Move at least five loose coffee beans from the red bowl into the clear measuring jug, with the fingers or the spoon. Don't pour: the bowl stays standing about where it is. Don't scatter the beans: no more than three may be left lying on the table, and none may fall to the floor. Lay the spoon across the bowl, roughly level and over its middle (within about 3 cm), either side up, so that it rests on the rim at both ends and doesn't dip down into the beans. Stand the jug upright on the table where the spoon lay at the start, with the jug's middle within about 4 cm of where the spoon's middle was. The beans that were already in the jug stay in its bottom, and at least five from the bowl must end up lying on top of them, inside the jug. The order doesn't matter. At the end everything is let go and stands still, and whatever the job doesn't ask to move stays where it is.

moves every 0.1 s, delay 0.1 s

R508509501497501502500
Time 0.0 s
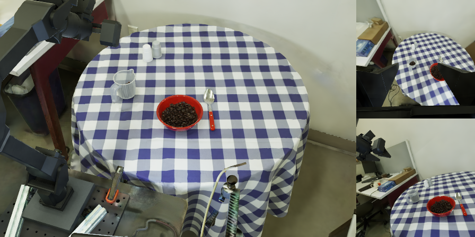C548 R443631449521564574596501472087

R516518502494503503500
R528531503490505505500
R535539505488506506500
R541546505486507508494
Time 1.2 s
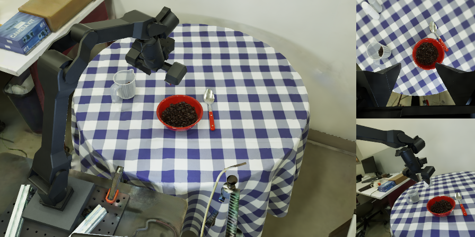C548 R487682455509597523584505446075

R527551503486507507500
R517549502487506506500
R511547501489505506500
R506536500492504505500
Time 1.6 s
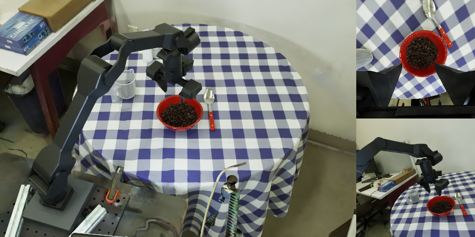C548 R494703456501600503579501438071

R503525500494503503500
R501511500497502501500
R501503500
hold
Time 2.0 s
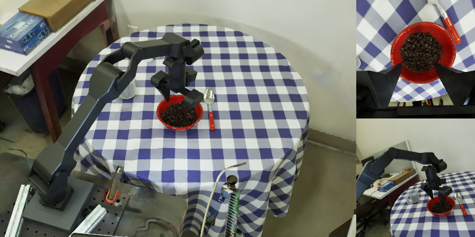C548 R495709455498600498577500436071

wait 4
R502508500
R504517499
R506525497500501501500
R507527496500502501500
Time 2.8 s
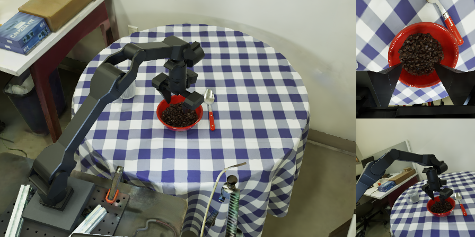C548 R496715455498600498576500435071

R505524497
R503522498
R501517499
R500514499
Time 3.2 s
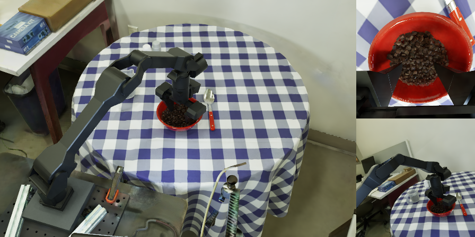C548 R498723454498600498575500434071

R499508500500501500460
R499503500499501500460
R499503499499500500460
R499503499499500500466
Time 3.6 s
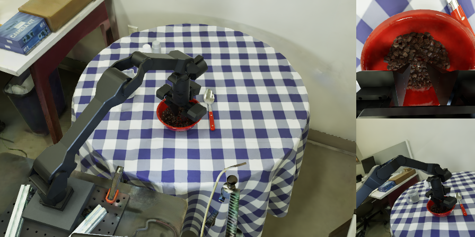C548 R498724455499600499575500434013

R499503498499500501487
R499502499
R499503499
R498503499
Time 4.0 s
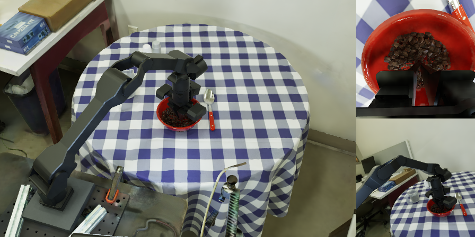C548 R498724455499600498575500434004

R499502498
R499503498
R499503498
R499502499
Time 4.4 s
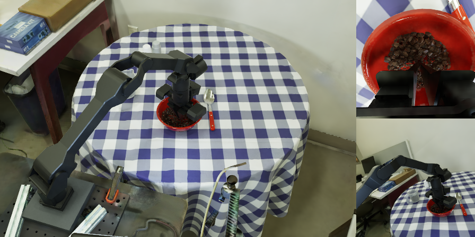C548 R498724455499600498575500434004

R499502499
R499502499
R499502499
R499502499
R498503499
R498490499500497500497
R499477499500495500497
R495457502500492500497
R491442506500490500497
R471450516501488500497
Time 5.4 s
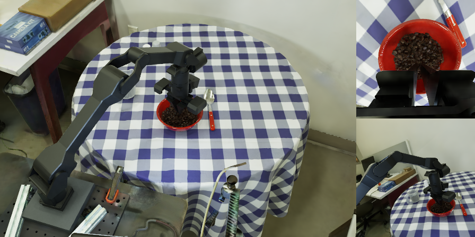C548 R496710455499600498581500441004

R454464525501487500497
R442484532500487500497
R439493532500487500497
R438499531500488500497
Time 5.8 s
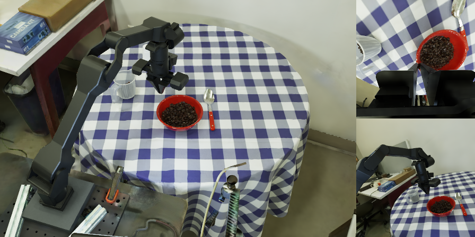C548 R475701466499600498590500457004

R439501532501488500497
R444500530501489499497
R448500528500489499497
R464499520500493500497
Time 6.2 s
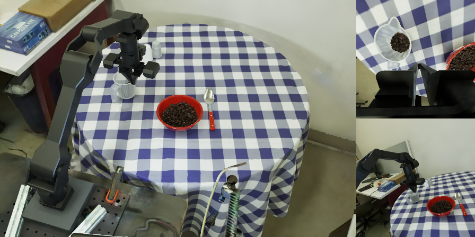C548 R452701479500600500596500472004

R476500513500495500497
R490500505
R497499503
hold
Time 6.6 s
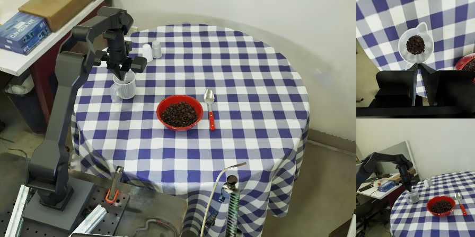C548 R446702481500600499597500477004

hold
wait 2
R502504511505500499497
R502509521509499498497
R502516524508499498497
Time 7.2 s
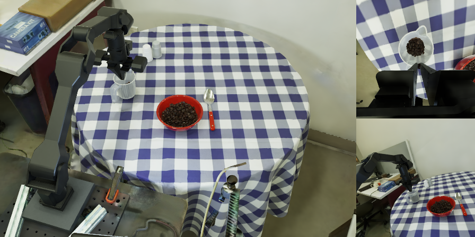C548 R447703485501600505597500477004

R501521521506499498497
R501522512502500499497
R501521504
R500512500499500501514
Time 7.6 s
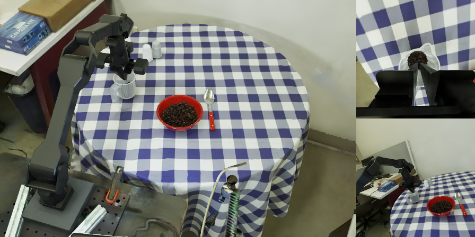C548 R446712490502600509597500478004

R500506499499500501514
R500501500500500500513
hold
hold
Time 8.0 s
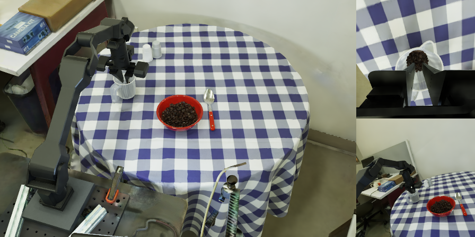C548 R447713490502600508597500477017

hold
hold
R500487500501502500500
R500476500501504500500
R507462496502507500500
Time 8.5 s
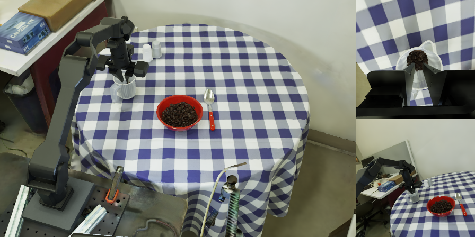C548 R447709490502600509597500475017

R513455491503509500500
R530472475498510501512
R543492463493511503512
R551506457493511503515
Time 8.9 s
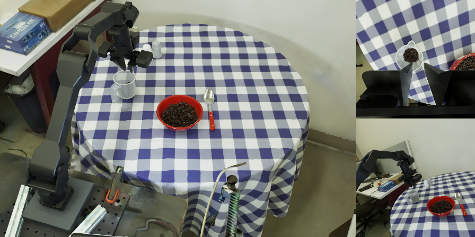C548 R458697482502600506592501462031

R550507458496511502509
R548508459497511501515
R549507459497511501509
R548510460498511501515
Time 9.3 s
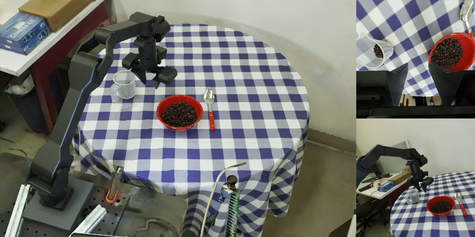C548 R478700466500600501585501448052

R547513461498510501508
R538522468498509501507
R530529474498508501500
R515529486498506501500
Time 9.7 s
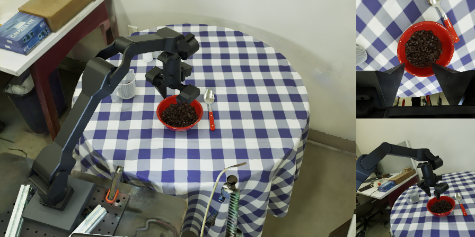C548 R494707453499600499578500437062

R506523494499505501500
R500512500
R500504500
hold
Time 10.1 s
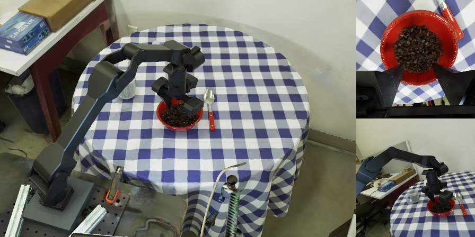C548 R495713451498600498575500434062

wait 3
R500511500
R500519500
R499525499
R499524499
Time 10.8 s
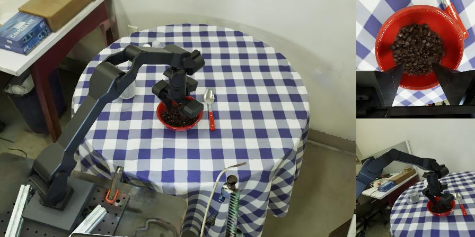C548 R495719451498600498575500434062

R501519500
R500516500
R500508500500500500460
R499504500500500500460
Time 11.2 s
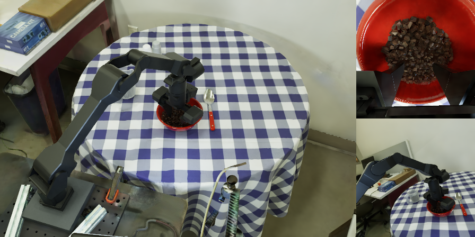C548 R496724451499600499575500434048

R499503499499500500460
R498503499499499501475
R498503500500499501491
R498503499499500500492
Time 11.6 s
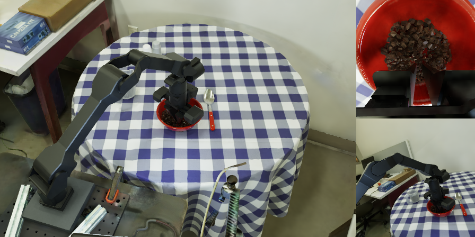C548 R496724451499600499575500434009

R498503499499500500492
R498503499
R498503499
R498503499
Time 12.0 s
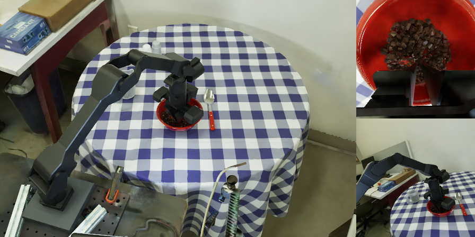C548 R496724451499600498575499434009

R499502499
R498502499
R498503499
R498503499
R499502499
R499502499
R499492499500498501492
R499480499500496500492
R498463501501493500492
R497449502501491499492
R484450512501490499492
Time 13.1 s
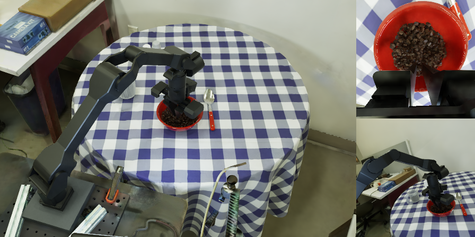C548 R495712452499600499580501440009

R470456521501489499492
R457473529501489499492
R452485532501489499492
R449496533501489499492
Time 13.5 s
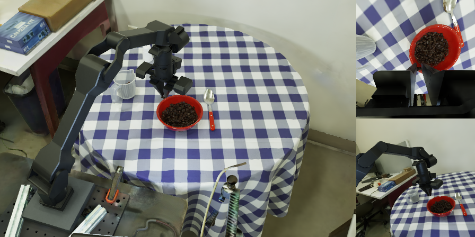C548 R480700462499600500589501454009

R448499534501489499492
R449500534501489499492
R449500534501489499492
R454501530501490499492
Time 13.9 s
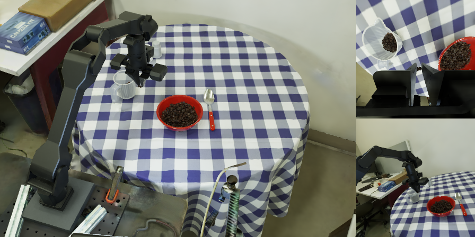C548 R458700475500600501595501468009

R460500527501492499492
R473500519501494499492
R481500513501496499492
R492500506
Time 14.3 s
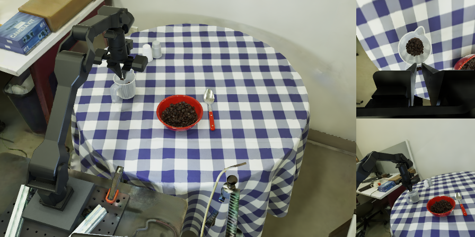C548 R445701483500600502597500477009

R498500503
hold
hold
hold
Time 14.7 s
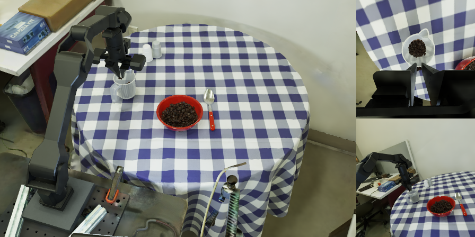C548 R445701484500600502597500478009

hold
R503505509503500499492
R505511517507500499492
R504519519506500499492
R503525515504500499492
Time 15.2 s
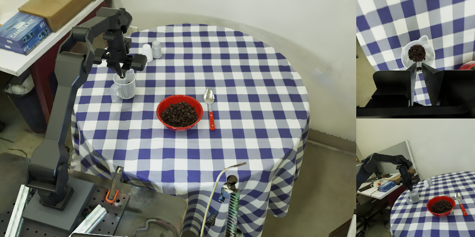C548 R446705489502600509597500477009

R502524508501500499492
R500520503499500500492
R500511500498500501514
R500504500499500500509
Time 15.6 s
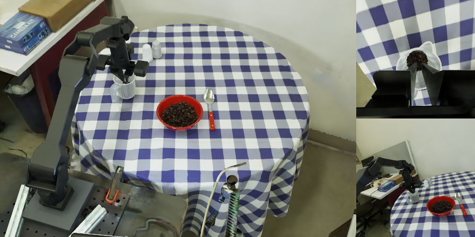C548 R447713490502600508597500477009

R499500500500500500509
R499500500500500500495
R499501499500500500506
hold
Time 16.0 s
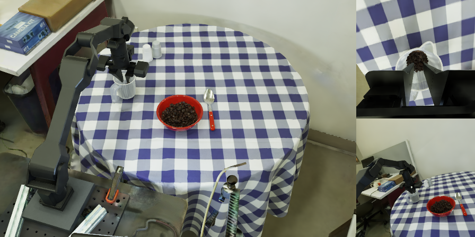C548 R447713490502600508597500477016

hold
hold
hold
R501488500501502500500
R500476500501504500500
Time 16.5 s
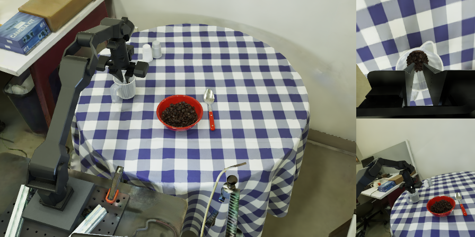C548 R447712490502600509597500477017

R507461497503507500500
R514454492504509500500
R534473478499510501512
R549493469495511502512
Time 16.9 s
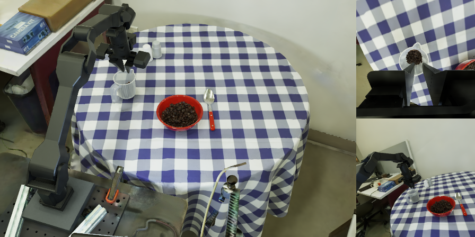C548 R453696487503599512594501466025

R557506463494511502515
R555508464495511502509
R554507465497511501515
R555508465498511501509
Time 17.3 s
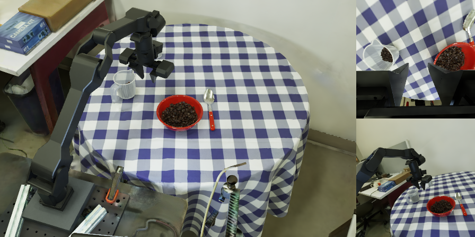C548 R476699473502600504587500451045

R553510466499511501515
R552513467499510501508
R542522473498509501507
R534529479498508501500
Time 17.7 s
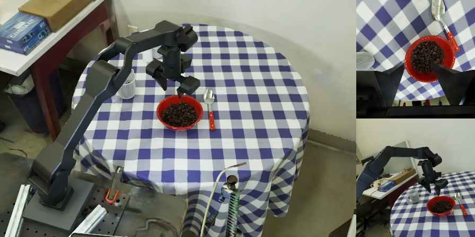C548 R496704460501600502579500439060

R518529489499506500500
R507524495500505500500
R501512500
R500504500
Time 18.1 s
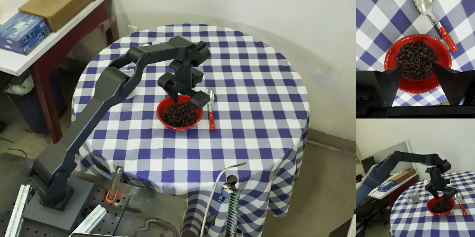C548 R501714457501600501575500434062

hold
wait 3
R499510500499500501500
R499519500498500502500
R500524499
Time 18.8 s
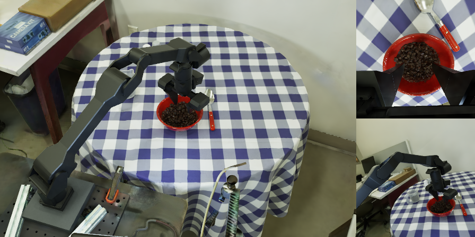C548 R501717457500600500575500434062

R500523500498500501500
R500519500
R500515499
R500508500500500500460
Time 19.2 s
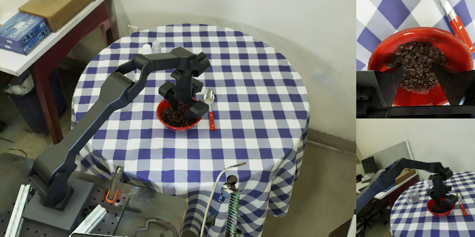C548 R500724457498600498575500434062

R499504500500500500460
R499503499500500500460
R499503499500500500474
R499503498499500501494
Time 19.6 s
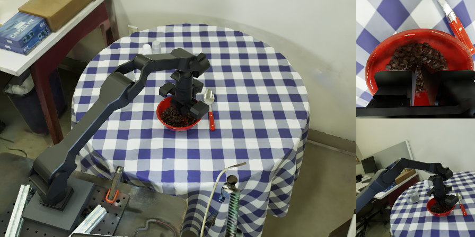C548 R501724457499600499575500434006

R499503498499500501495
R500502499500500500495
hold
hold
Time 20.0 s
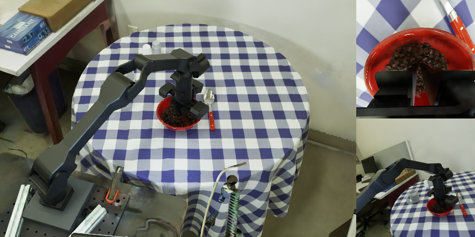C548 R501725457499600499575500434006

hold
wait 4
R499489500500498500495
R499478500500496500495
R499460501502493499495
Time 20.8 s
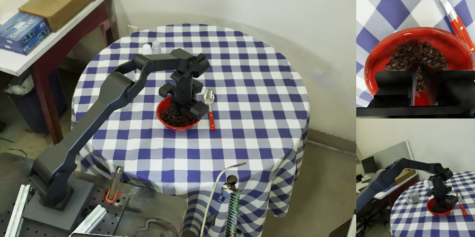C548 R500722456498600498576500435006

R499446504504491497495
R482448512503489498495
R466455519501489499495
R451472525500489500495
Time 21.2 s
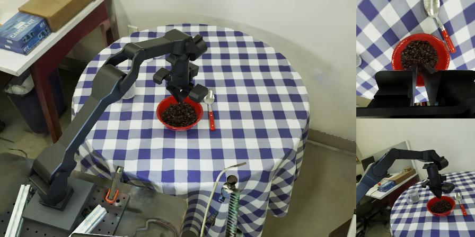C548 R493704461500600500585500447006

R447484528500489500495
R445495528500489500495
R444497528501489499495
R444499528502489499495
